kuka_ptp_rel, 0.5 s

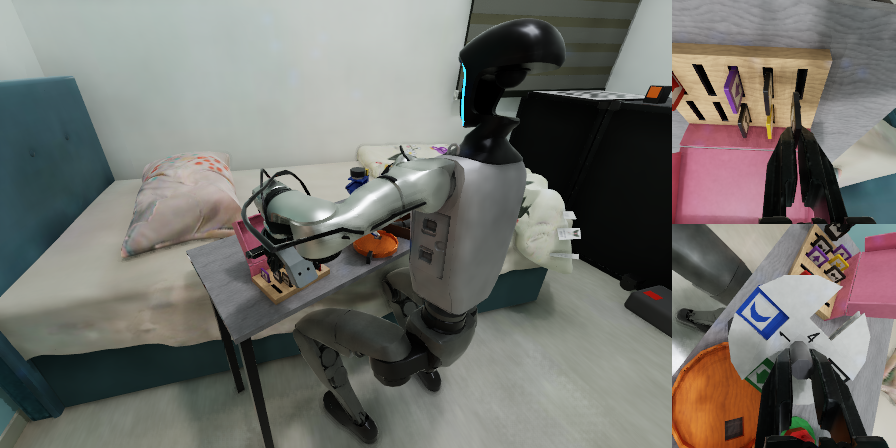R joints -53 -50 46 -22 10 13 61, 225 38 207, -3 79 -62, 73 44 53, 15. L joints -1 76 1 -5 74 -65 -22, 223 306 158, 33 -1 -94, -9 99 -4, 4. Camera -272 501 563, 70 -51 -49, -59 -81 0

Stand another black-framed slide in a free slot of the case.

R: GRIP(0.0)
L: PTP_REL {A1 -0.31, A2 -0.91, A3 -0.83, A4 0.28, A5 1.47, A6 0.44, A7 0.58}
L: GRIP(0.0)
